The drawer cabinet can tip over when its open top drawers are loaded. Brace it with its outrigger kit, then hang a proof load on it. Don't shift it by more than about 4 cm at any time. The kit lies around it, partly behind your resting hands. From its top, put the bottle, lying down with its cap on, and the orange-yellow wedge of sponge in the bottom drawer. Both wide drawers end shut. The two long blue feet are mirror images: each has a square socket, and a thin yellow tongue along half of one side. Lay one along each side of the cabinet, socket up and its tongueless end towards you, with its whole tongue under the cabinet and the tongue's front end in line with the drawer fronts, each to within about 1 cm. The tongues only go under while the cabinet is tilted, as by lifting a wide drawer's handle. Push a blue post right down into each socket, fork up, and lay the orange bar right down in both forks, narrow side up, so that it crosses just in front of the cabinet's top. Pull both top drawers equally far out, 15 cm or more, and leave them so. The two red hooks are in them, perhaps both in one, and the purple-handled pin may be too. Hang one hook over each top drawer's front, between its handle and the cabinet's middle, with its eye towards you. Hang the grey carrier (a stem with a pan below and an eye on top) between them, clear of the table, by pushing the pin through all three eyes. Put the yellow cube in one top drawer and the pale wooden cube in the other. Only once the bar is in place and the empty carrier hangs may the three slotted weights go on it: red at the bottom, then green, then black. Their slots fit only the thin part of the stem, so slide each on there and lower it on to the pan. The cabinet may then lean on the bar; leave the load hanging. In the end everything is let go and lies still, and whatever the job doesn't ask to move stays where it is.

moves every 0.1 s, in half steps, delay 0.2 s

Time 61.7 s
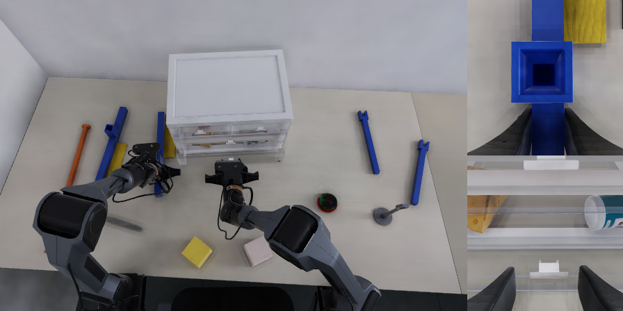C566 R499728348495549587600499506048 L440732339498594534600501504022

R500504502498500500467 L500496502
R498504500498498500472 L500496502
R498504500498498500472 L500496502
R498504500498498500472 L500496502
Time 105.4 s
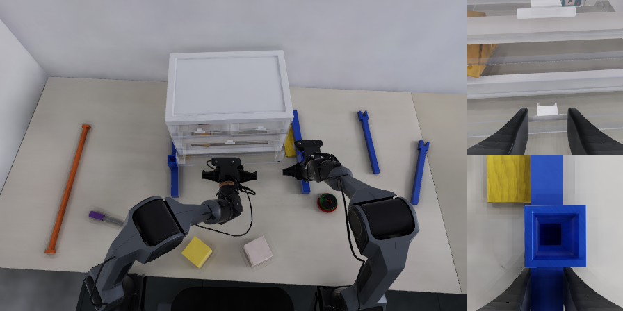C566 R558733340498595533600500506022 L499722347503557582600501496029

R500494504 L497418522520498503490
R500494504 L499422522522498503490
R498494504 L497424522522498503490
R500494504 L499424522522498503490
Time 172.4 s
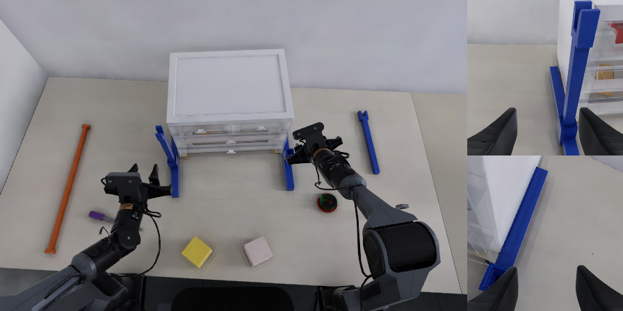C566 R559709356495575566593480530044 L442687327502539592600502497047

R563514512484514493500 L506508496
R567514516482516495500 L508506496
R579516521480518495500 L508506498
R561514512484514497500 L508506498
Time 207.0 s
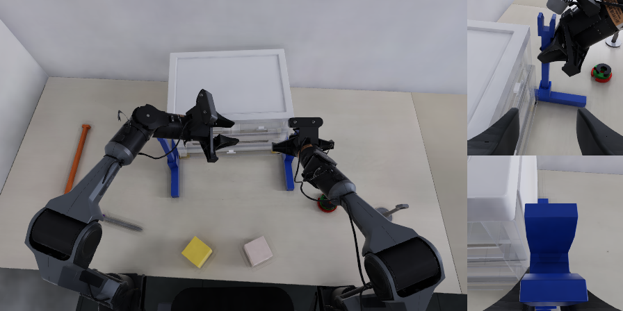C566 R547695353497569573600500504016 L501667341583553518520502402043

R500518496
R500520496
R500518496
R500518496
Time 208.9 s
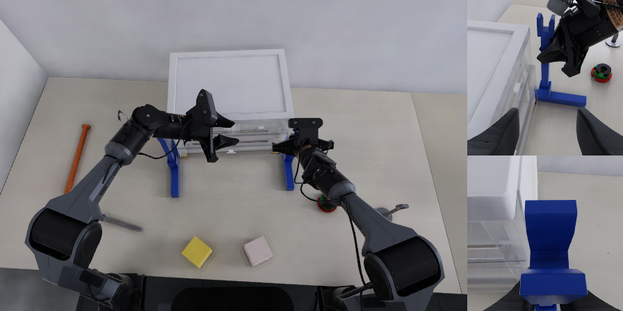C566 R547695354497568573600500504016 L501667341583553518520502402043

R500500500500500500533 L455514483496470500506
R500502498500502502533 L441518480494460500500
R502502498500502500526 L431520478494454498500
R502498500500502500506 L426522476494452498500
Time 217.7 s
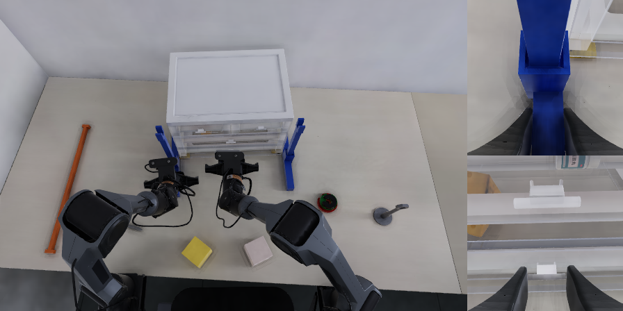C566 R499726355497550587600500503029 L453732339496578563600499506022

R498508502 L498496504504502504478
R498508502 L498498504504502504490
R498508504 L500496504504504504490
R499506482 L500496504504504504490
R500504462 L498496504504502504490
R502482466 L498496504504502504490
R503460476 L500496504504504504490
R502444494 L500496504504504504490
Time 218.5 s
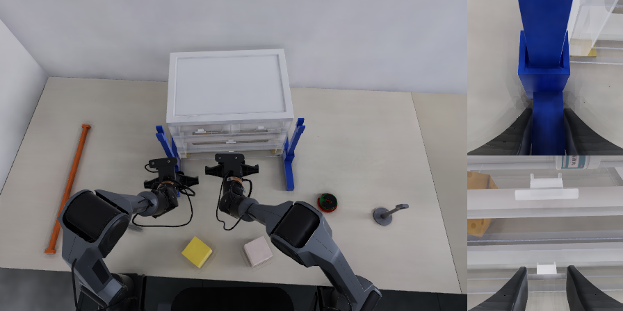C566 R499726351497550587600500503029 L453732339496578563600499506022

R500434504 L500496504504502504490
R501430512 L500496504504502504490
R499436514508498498490 L498496504504504504490
R497434518510498497490 L500496506504504504490
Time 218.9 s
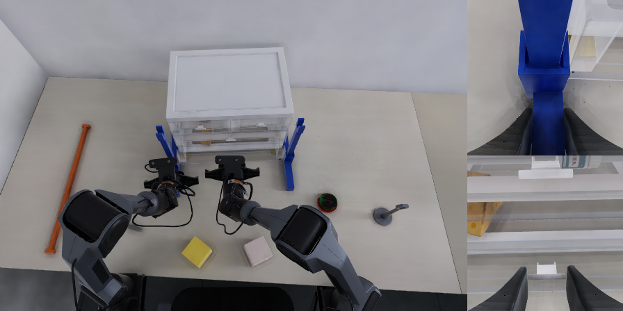C566 R499723348497554584600500504029 L453732339496578563600499506022

R497430522512498497490 L500496504504502504490
R497428524512498499490 L500496504504502504490
R497426524514498499490 L500496504504504504490
R497428524514498499490 L500496504504504504490
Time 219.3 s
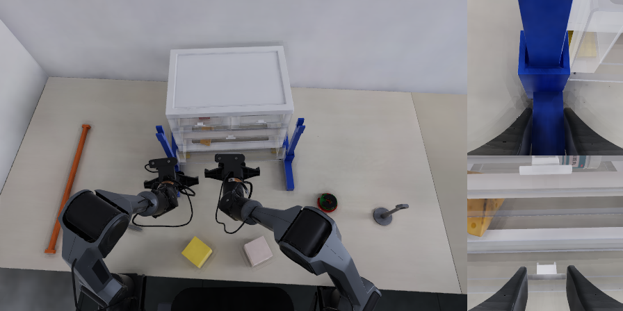C566 R499721348497556583600500503029 L453732339496578563600499506022

R500426526516498499490 L500496504504504504490
R498424528516498499490 L500496504504502504490
R498426528516498499490 L498496504504502504490
R498426528518498499490 L498496504504504504490
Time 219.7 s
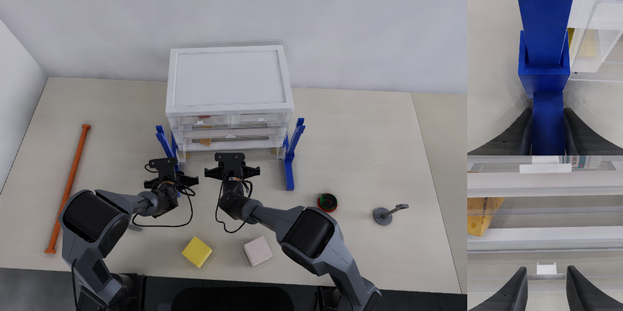C566 R499720348497557582600500503029 L453732339496578563600499506022

R498428528518498499490 L502496508504506504490
R498430528518498499490 L503494510504508504490
R498430526518498499490 L505494510504510504490
R498430526518498499490 L505494510504510504490
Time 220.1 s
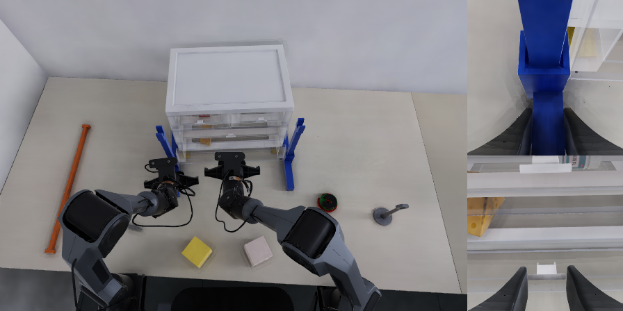C566 R499720348497558582600500503029 L453732339497578563600500506022

R498430528518498499490 L506494508504508504490
R498430528518498499490 L504494508504506504490
R498430526518498499490 L504494508504506504490
R498430526518498499490 L502494508504506504490
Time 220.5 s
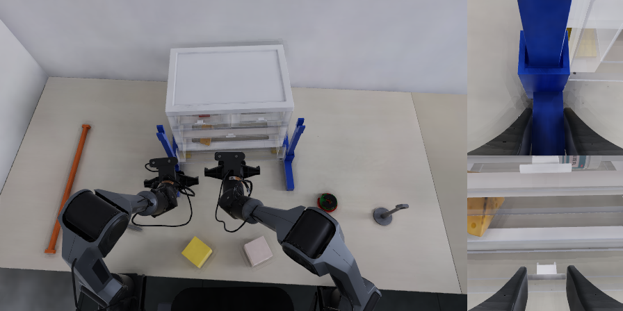C566 R499720348497558582600500504029 L453732340497578563600500504022

R498430528518498499490 L502494508504506502490
R498430528518498499490 L502494508504506502490
R498430526518498499490 L504494508504506504490
R498430526518498499490 L504494506504506504490
R498430528518498499490 L504494506504504504490
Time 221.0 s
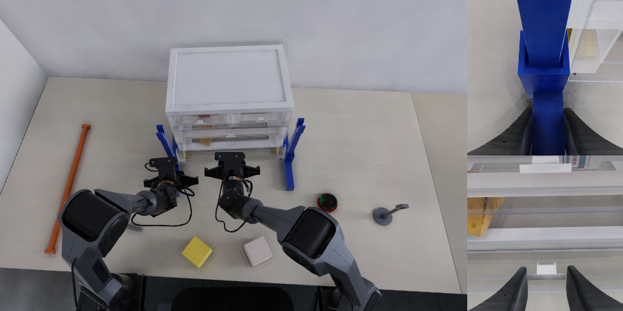C566 R499720348497558582600500504029 L453732340498578563600500504022

R498430526518498499490 L504494506
R498430526518498499490 L504494506504504504490
R498430526518498499490 L504494506504504504490
R498430526518498499490 L504494506504504502490
R498430528518498499490 L504494506504504502490
R498436526516500499490 L504494506504504502490
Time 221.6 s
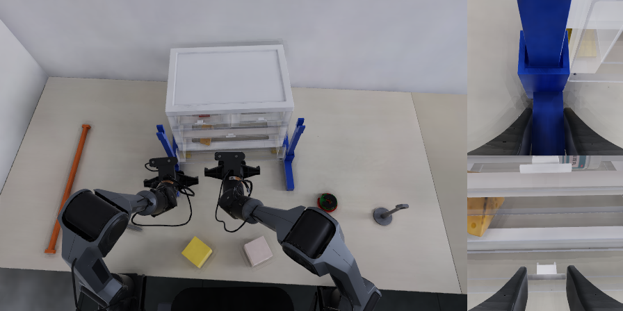C566 R499719348497557582600500504029 L453732340498578563600500504022

R499448522514500501490 L504494506504504504490
R499460516512500501490 L504494506504504504490
R499466514510500501490 L504494506504504504490
R499468512510500501490 L504494506504504502490
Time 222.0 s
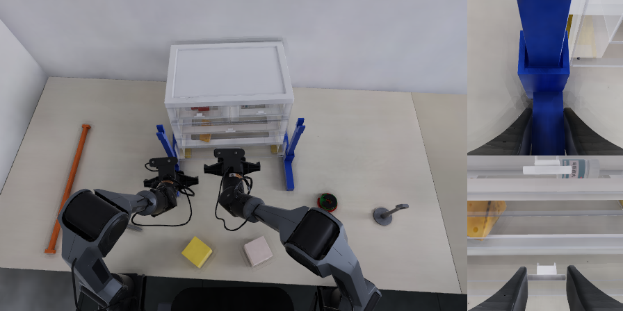C566 R499715350497555584600499505029 L453732340498578563600500504022

R499470512510500501490 L504494506504504502490
R499470512510500501490 L504494506504504502490
R499470512510500501490 L504494506504504504490
R499470512508500502490 L504494506504504504490
R499472512508500502490 L504494506504504504490
R499474512508500502490 L504494506504504502490
R499476510508500502490 L504494506504504502490
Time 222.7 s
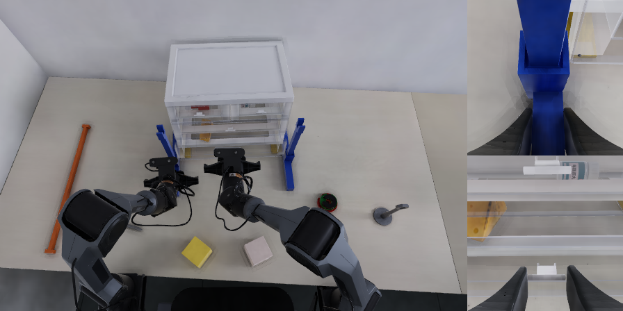C566 R499714350497554584600499505029 L453732340498578563600500504022

R499478510508500502490 L504494506504504502490
R499478510506500502490 L504494506504504504490
R499478510506500502490 L504494506504504504490
R499478510506500500490 L504494506504506504490
R499478510506500500490 L504496506504508502490
R499478510506500500490 L504496506504508502490
R499478510506500500490 L502496506504508502490
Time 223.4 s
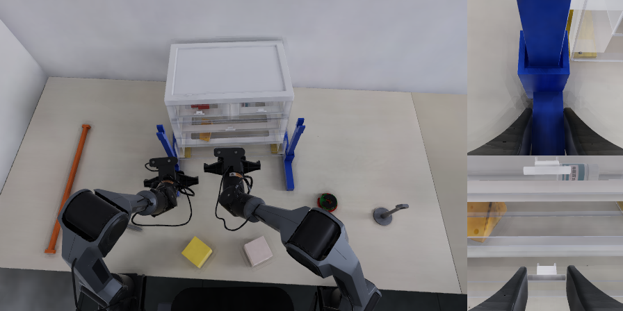C566 R499714350496554584600499505029 L453732340498578563600500504022

R499478510506500500490 L502496504504508504490
R499480510506500500490 L502496502502508504490
R498480508506500500490 L502496502502508506490
R500482508506500500490 L502498502502508506490
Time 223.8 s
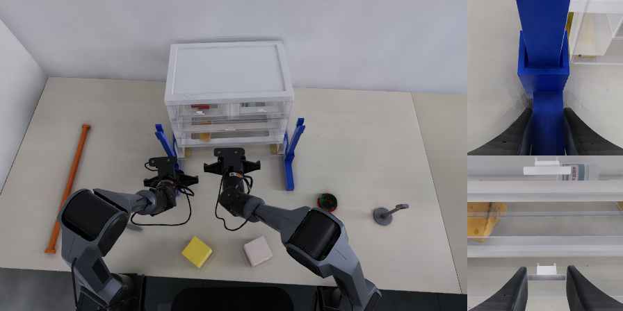C566 R499714350496554584600499505029 L453732340499577563600499504022

R500498504 L502496502502508506490
R500516502 L502496502502508506490
R500530500 L502496502502508506490
R500544494 L502498502502508506490
R499558488 L502496502502508506490
R499570482 L502496502502506504490
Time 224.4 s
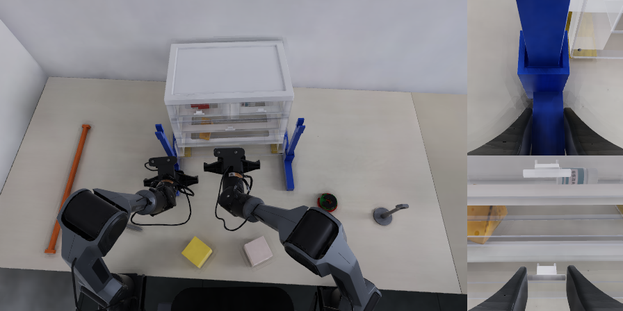C566 R499714352496550587600499504029 L453732340499577563600499503022

R501578478 L504498502502506504490
R503582476492500500490 L504498502502506504490
R502580472490500501490 L504496502502506504490
R504580470488500501490 L504496502502506504490
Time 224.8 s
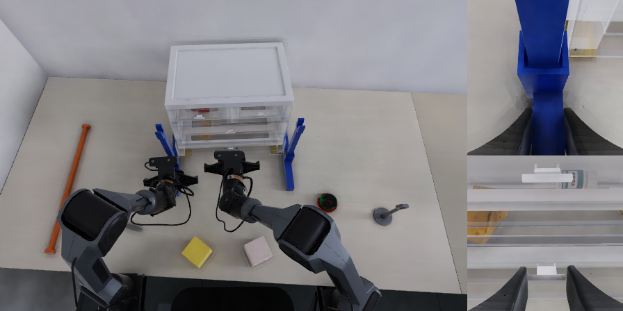C566 R499718353497546589600499504029 L453732340499577563600499503022

R504580468486500501490 L504498502502506504490
R502582468484500499490 L504496502504506504490
R504582468482500499490 L504496502504506504490
R504580466482500499490 L504496502502506502490
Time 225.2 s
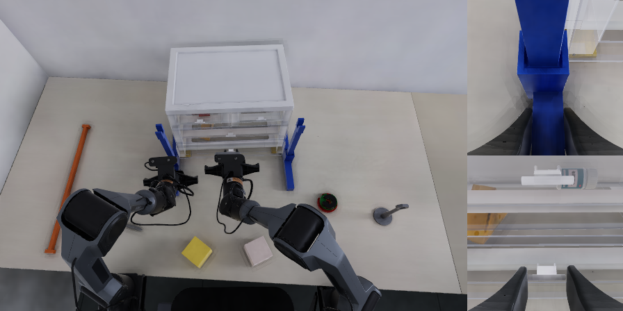C566 R499721352497544590600499504029 L453732340498577563600500503022

R502574468484500501490 L504496502502506502490
R502572468484500501490 L504496502502506502490
R504572468484500499490 L504498502502506502490
R504570468484500499490 L504498502502506502490
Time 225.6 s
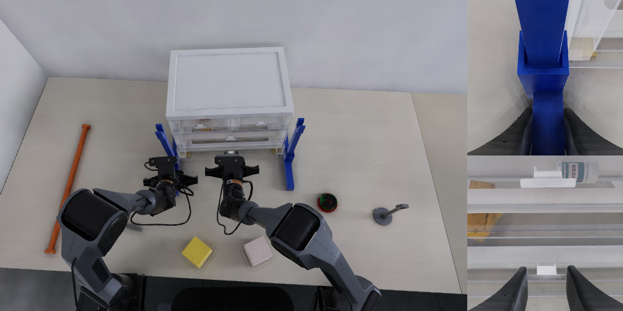C566 R499723352497544590600499504029 L453732340499577563600500503022

R504568468482500499490 L506496500502504502490
R504568468482500499490 L506496500502506504490
R504568468482500499490 L506498500502506502490
R504568468482500501490 L506498500502504502490
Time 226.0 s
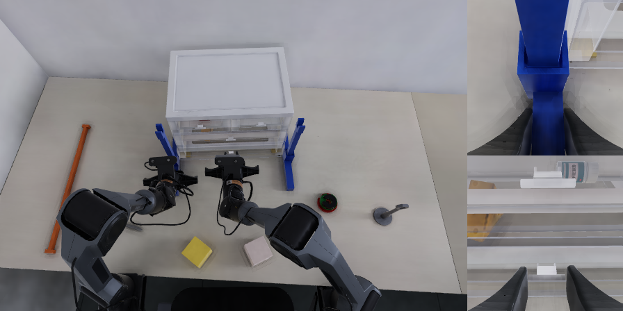C566 R499723352497543590600499504029 L453732340499577563600500502022

R504568468482500501490 L506496500
R504568468482500499490 L506496502504506502490
R504568468482500499490 L506496502504504502490
R504568466482500499490 L506496500
R504568468482500499490 L506496500502506502490
R504568468482500499490 L506496502502506504490
R504568466482500499490 L506496500502506504490
R504568468482500501490 L506498500502504502490
R504568468482500501490 L506496500
R504568468482500499490 L506496500
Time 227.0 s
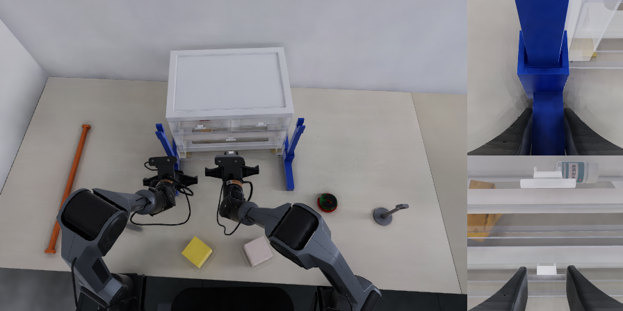C566 R499723352497543590600499504029 L453732340498577563600500502022

R504568466482500499490 L506496502
R504568468482500499490 L506496500
R504568468482500499490 L506496500
R504568468482500499490 L508496500
R504568468482500499490 L506496500
R504566468482500501490 L506496500
R504564468482500499490 L508496500
R502556472484500499490 L506496500
R503546476484498499490 L506496500
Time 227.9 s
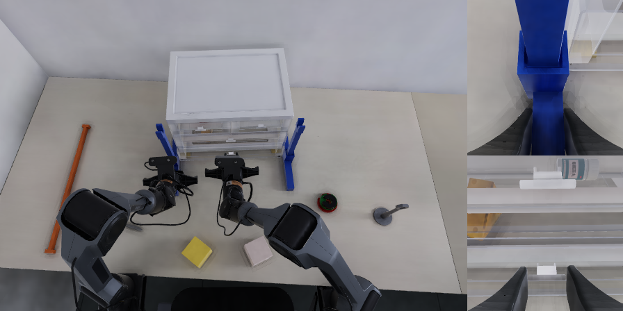C566 R499725351497544590600499504029 L453732340498577563600500502022

R503546476486498499490 L508498500
R503546486482498499490 L508496500504504502522
R504546496478498499490 L506496500504504502522
R504544498476498499490 L506496502502504502518
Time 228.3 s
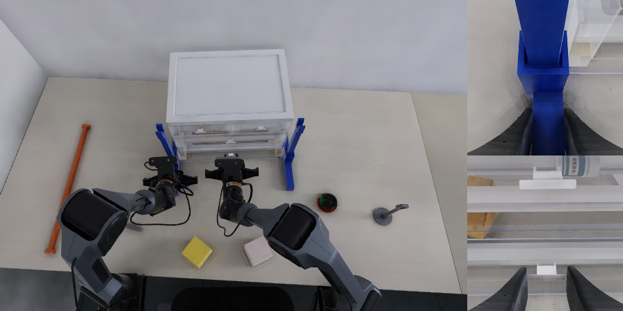C566 R499725351497544590600499504029 L453732340498577563600500502025

R502546496476498499490 L504496502
R501546488478498499490 L503484490
R503546484482498499490 L503470478
R503546482482498499520 L500456460
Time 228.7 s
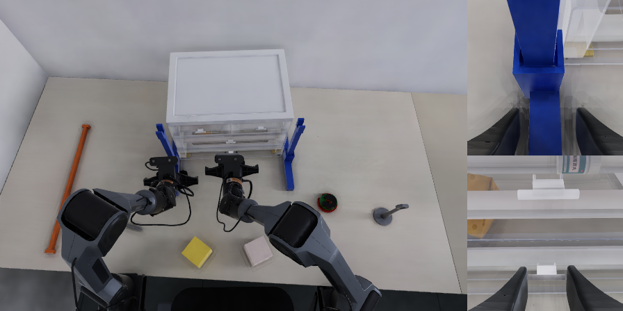C566 R499725354497547588600499504029 L453731340499577563600501501042

R503546482482498499520 L497452444498500500500
R503546482482498499517 L484452443494500500500
R507542484484500501500 L475454447494502500500
R510530471486502501500 L448470463492504502500
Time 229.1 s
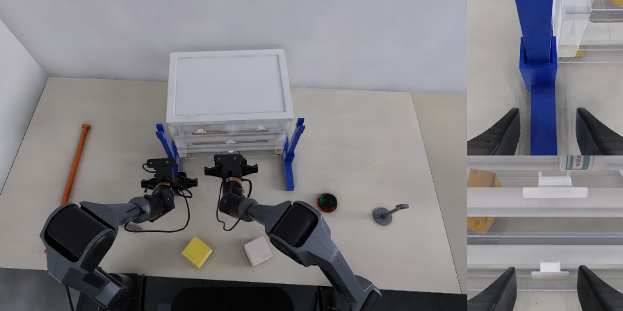C566 R498726353495549587600499506048 L453722335499577564600500501042

R511522457486502501500 L424486477492504502500
R515518453486504501500 L421498487492504502500
R515522457488504499500 L421502487492504502500
R518524465488504499500 L421502485490506505500
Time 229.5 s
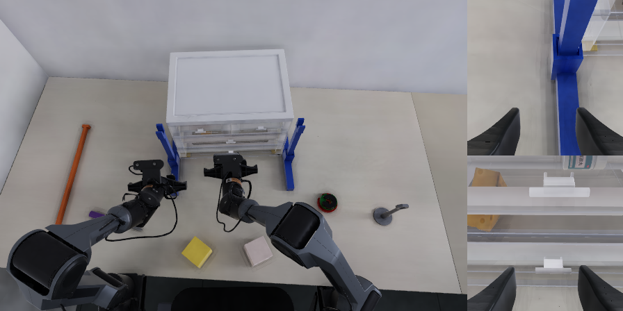C566 R497724351494549587600500507048 L443718331499579562600499502042

R518528471488504499500 L431504484490506505500
R518530475488504499500 L427504480490506505500
R519534479488504499500 L423504479490504503500
R519536481488504497500 L433506478492502500500
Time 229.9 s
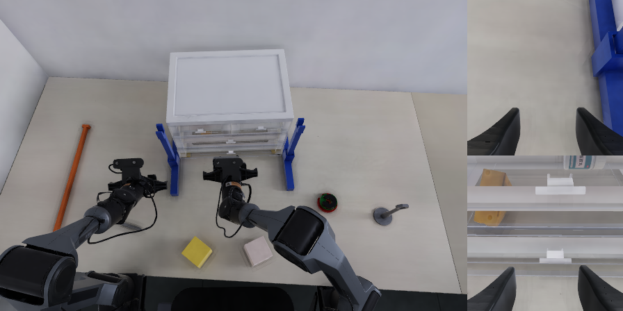C566 R497723348494549587600500507048 L431718331499581558600501500042

R519536483488504497500 L432506476492504502500
R517536483488504497500 L428506474492506502500
R517534483488504499500 L438506476494506502500
R517534483488504499500 L438504476494506502500
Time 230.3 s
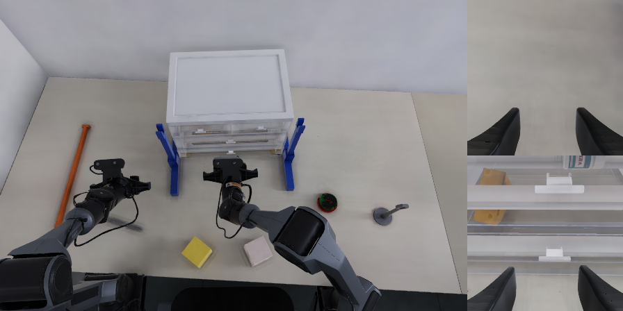C566 R497723348494550587600500507048 L418718328498583555600501503042

R515534483490504499500 L432502476496506502500
R517536483490504499500 L439500478
R517536483488504499500 L435498478496508502500
R517536483488504499500 L430500476494508502500
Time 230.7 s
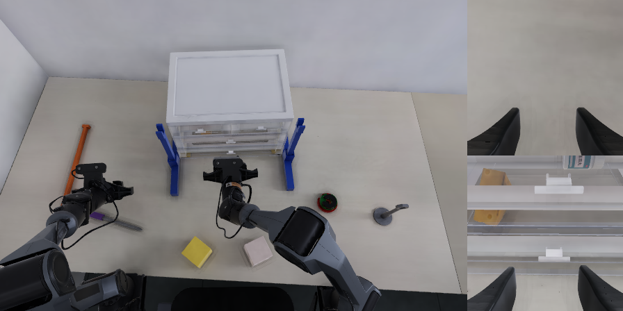C566 R497723348494549587600500506048 L406718324497585553600502502042

R517536483488504499500 L430502472492508500500
R517538483488504499500 L430504468488508501500
R517536483488504499500 L430506464488508501500
R517536483488504499500 L425506460486508501500
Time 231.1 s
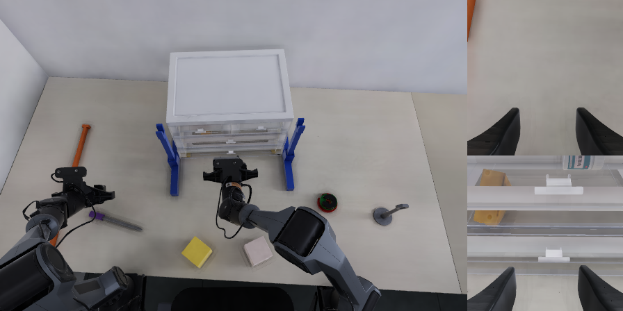C566 R497723348495549587600500506048 L394717321498586551600502500042

R517536483488504499500 L450506469488506499500
R517538483488504499500 L450506467488508499500
R517536483488504499500 L446506463488508499500
R513532485490504499500 L440506462488506499500
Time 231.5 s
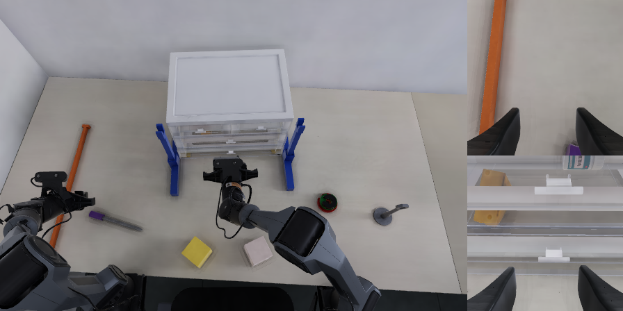C566 R498723348495550587600500506048 L383717316498588547600504497042

R509530487490502501500 L452506467490506499500
R509528487490502501500 L462508470490506499500
R509528489490502499500 L470508474490506499500
R509528489490502499500 L474508476492506498500
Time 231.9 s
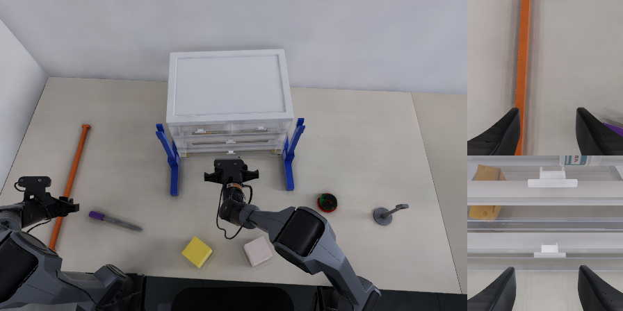C566 R498723347496550586600500505048 L373717311499590543600503497042

R509528487490502499500 L479508479492504498500
R507528488492502500500 L483508483494504498500
R507528490492500500500 L485506485494504498500
R507528490492500498500 L491506489496504498500
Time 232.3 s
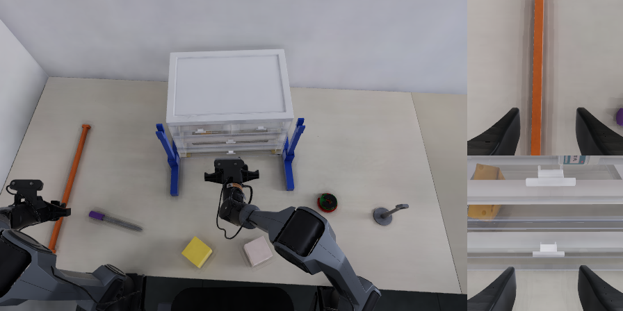C566 R499724347496551586600500505048 L369718309499592540600503495042

R507528490492500498500 L493506488
R507526490492500498500 L493506486496502498500
R507526490492500498500 L489508485494502498500
R507528490492500498500 L493506488494502498500
